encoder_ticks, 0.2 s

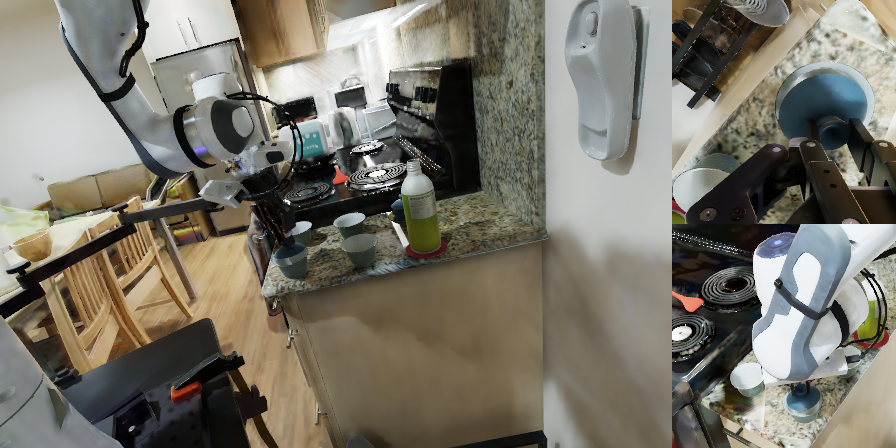R joints 24 16 13 -140 -20 160 39, 403 314 91, 10 3 -99, -25 97 0, 27. Camera 229 -386 393, 36 85 -38, 85 -47 -23
2319,2232,2190,459,1818,3874,2487,27

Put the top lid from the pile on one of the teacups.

2275,2237,2219,433,1854,3932,2443,0
